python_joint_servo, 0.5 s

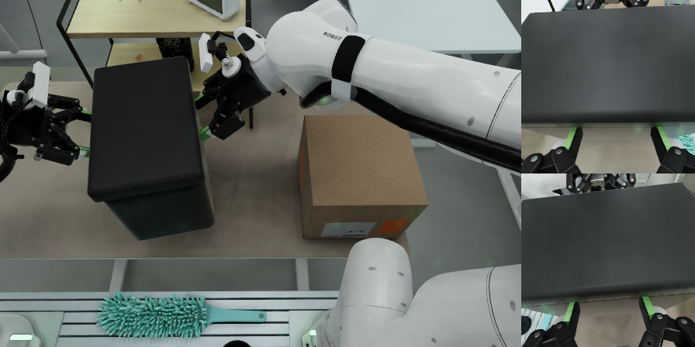R joints 78 -39 -51 -140 27 129 -84, 367 -94 273, -16 79 -59, 98 19 0, 82. L joints -67 -51 32 -160 -22 154 63, 329 97 272, 15 -79 -59, -98 -19 0, 82. Camera -99 -217 839, 52 -1 -86, -1 -100 0
right.servo_j([1.361, -0.676, -0.882, -2.446, 0.470, 2.250, -1.466])
right.gripper.move(0.082)
left.servo_j([-1.164, -0.891, 0.556, -2.788, -0.385, 2.695, 1.105])
left.gripper.move(0.082)

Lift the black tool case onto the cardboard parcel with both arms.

right.servo_j([1.294, -0.740, -0.798, -2.333, 0.428, 2.096, -1.343])
left.servo_j([-1.174, -0.838, 0.450, -2.616, -0.385, 2.608, 0.974])
